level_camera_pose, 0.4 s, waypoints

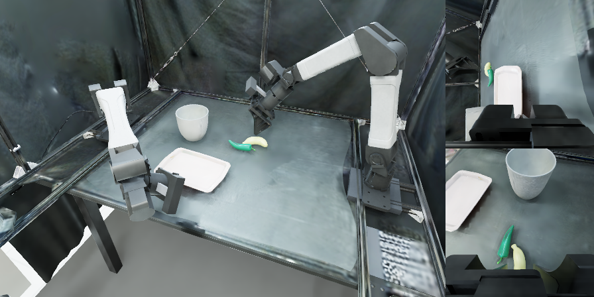R 126 529 837, -63 78 6, 11 1 99, 52. L -137 562 588, 67 57 48, -27 79 -56, 4. Camera 599, 0 60 80, 100 0 0
R531632459437578506511501599052 L466641397567557548473579444004

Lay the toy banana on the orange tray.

R532645459438578502505501600052 L481639399577557528458579455000
